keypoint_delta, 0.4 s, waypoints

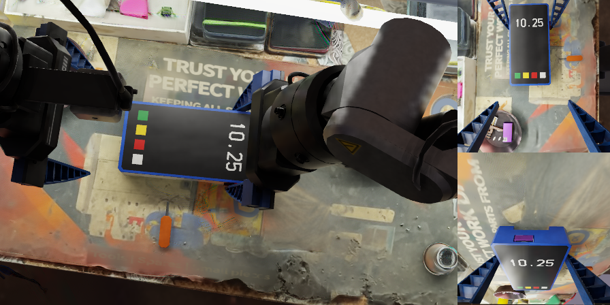R 7 765 156, -42 91 4, -9 0 -100, 92. L -157 690 167, 42 91 -5, -10 -1 -100, 100. Camera 789, 0 98 19, 100 0 0

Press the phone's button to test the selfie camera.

R501500500497500487500499514 L499499499500501498500499507
